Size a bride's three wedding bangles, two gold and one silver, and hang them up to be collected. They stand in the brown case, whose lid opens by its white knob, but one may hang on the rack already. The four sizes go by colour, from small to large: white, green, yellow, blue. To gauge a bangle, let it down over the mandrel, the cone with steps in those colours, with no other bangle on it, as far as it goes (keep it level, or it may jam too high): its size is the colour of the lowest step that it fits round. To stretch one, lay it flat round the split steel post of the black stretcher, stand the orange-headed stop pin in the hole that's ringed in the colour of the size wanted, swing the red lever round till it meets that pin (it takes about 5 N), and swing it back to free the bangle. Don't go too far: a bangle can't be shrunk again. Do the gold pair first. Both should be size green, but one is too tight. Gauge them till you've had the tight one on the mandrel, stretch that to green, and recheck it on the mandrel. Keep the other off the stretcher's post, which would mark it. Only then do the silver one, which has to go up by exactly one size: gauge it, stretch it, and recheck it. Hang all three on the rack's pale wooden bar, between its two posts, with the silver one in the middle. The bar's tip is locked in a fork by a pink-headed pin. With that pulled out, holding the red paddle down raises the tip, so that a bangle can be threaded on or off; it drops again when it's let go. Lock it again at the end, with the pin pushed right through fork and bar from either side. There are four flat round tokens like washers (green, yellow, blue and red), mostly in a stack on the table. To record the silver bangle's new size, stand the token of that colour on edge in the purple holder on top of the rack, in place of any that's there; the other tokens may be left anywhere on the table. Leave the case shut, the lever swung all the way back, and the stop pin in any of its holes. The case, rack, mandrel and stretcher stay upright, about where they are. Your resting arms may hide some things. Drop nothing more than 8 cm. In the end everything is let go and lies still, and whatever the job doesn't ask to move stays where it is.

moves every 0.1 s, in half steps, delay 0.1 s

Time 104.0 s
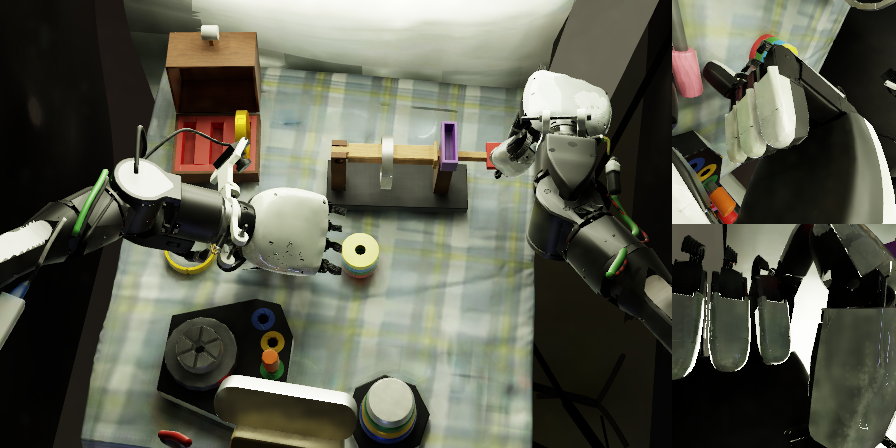C564 R553725383438568538448500415000 L489749360499600501600501497023

L499500499500500500505
L500500500500500500505
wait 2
L501472499
L501442499
L510440510501486493500
L514456520500470489500
L514474523497462492500
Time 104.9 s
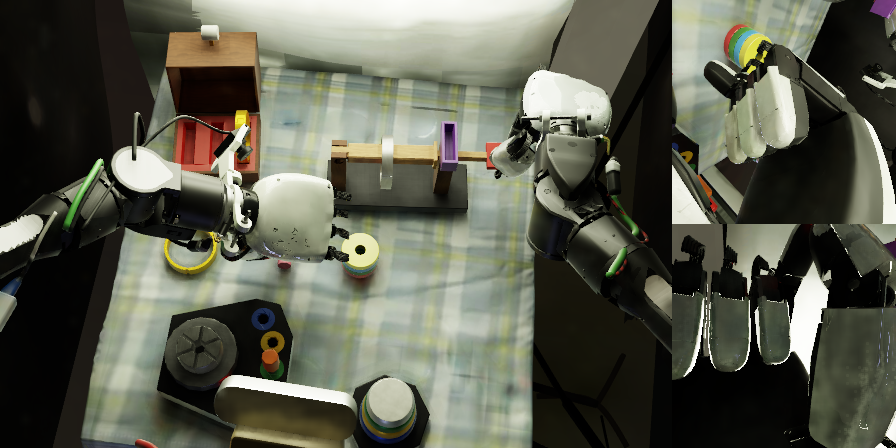C564 R553725383438568538448500415000 L491741361502600500600498503025

L516478521497462492500
L523474523497460492500
L523474523497460492500
L531468525500462492500
L537466525499462493500
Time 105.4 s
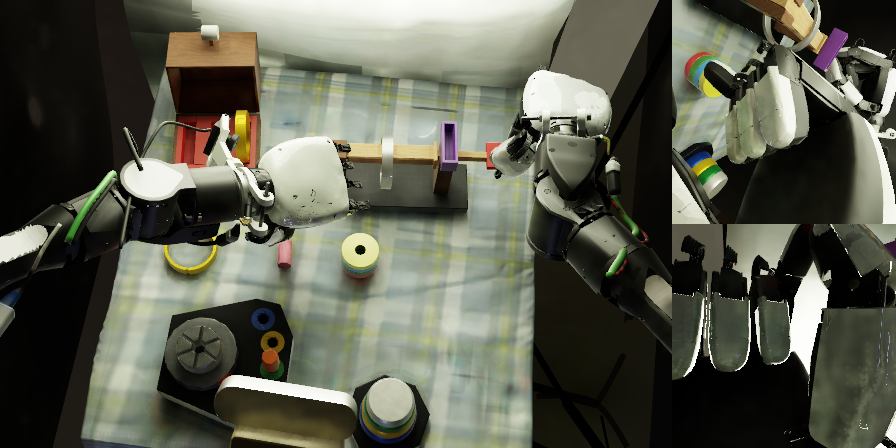C564 R553725383438568538448500415000 L495735367510599498593491537025

L544462524497462492500
L550458521500462492500
L552458518497462494500
L552458516496462496500
L554462514492464497500
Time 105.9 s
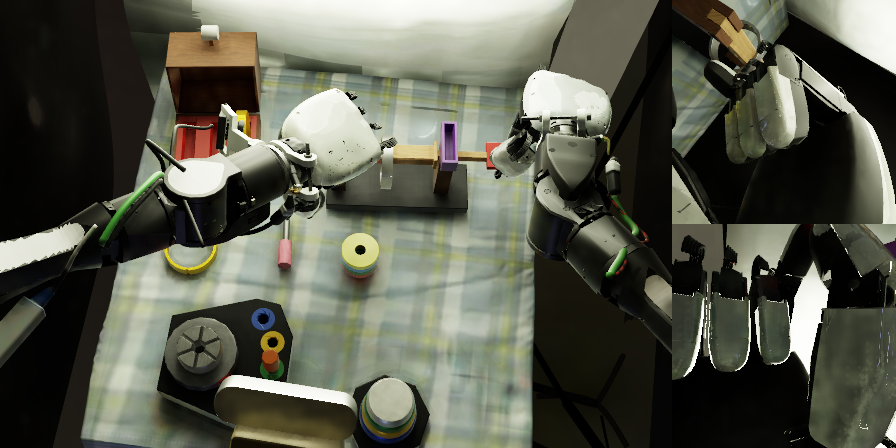C564 R553725383438568538448500415000 L503726374516599501573488567025

L551466514492464500500
L551474517490464501500
L547478521490462504500
L545486525489462506500
L547490527489464506500
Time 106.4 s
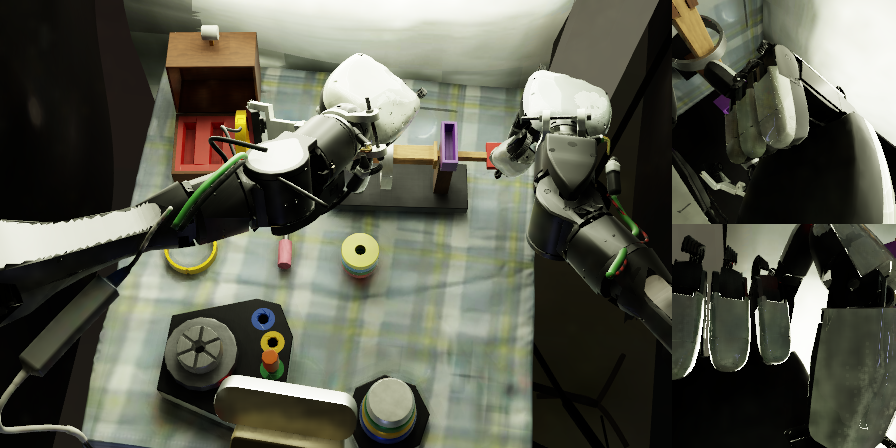C564 R553725383438568538448500415000 L512720378515599497547495588025

L547498527490464507500
L547502527490462507500
L547506521490462507500
L545506517492464508500
L534504508496478504500
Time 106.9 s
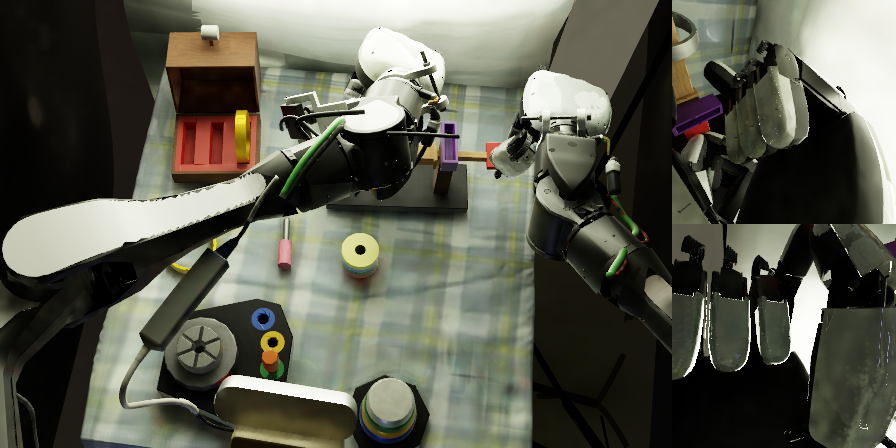C564 R553725383438568538448500415000 L520721386511599493515506599025

L520512500499490501500
L504518496
L493520499499496501500
L490520501497494503500
L492518503
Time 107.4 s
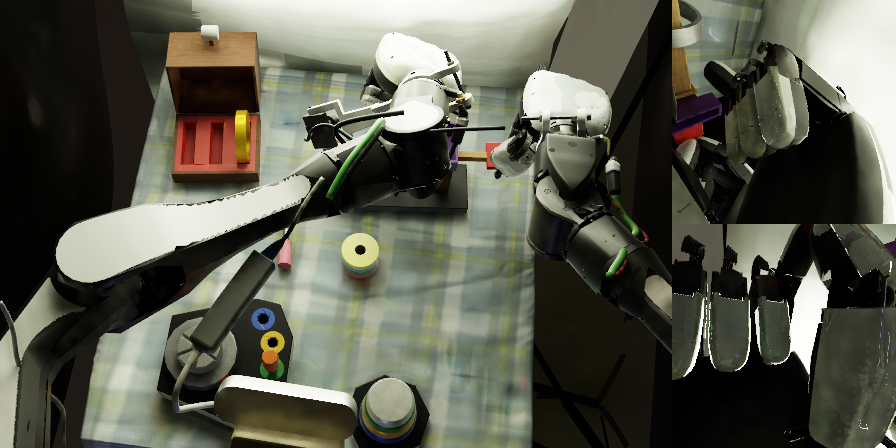C564 R553725383438568538448500415000 L524723386511599492508508599025

L493516501
L497516497499498501500
L497514497
L500508497
hold
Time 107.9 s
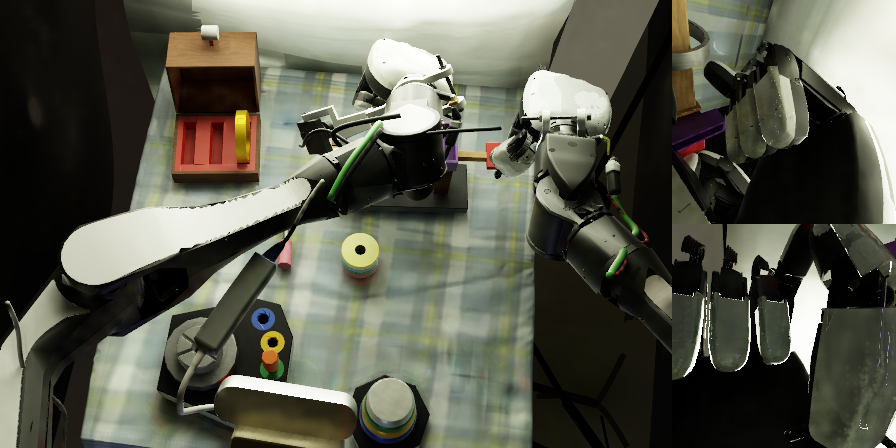C564 R553725383438568538448500415000 L522727386510599491505509599025

hold
hold
L500502500500498500540
L500502500500498500540
L500500500500500500540
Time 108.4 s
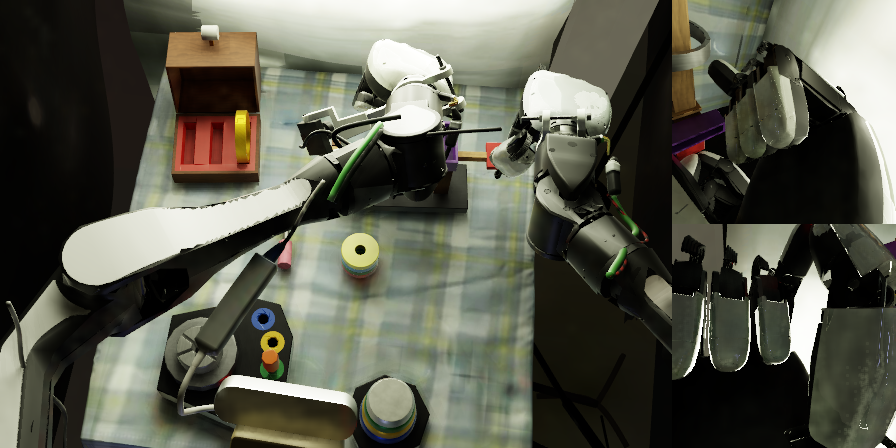C564 R553725383438568538448500415000 L522727386510599491505509600041

L500498500500500500530
L500498500500500500521
L499498501500500500513
L500500500500500500509
L500500500500500500507
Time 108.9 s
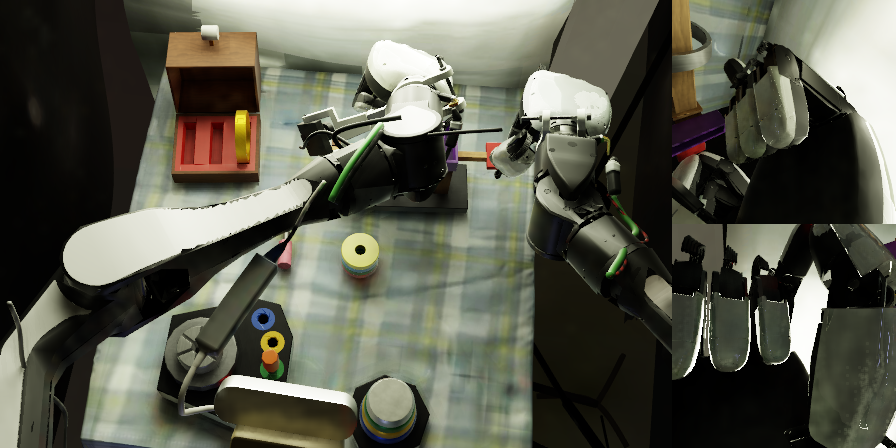C564 R553725383438568538448500415000 L522727386510599491504509600071

L500500500500500500506
L500500500500500500505
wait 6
L494510500500498500500
L490520499501496499500
L487522499
